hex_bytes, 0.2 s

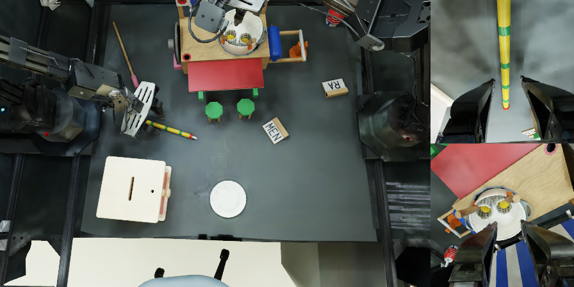R 30 599 444, 0 100 1, -89 0 46, 30. L -168 795 243, 26 96 -9, 32 0 95, 34. Camera 818, -1 97 22, 100 1 0

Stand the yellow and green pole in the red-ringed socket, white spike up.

8198037BC80080080083F7FD7FD83180080080071F
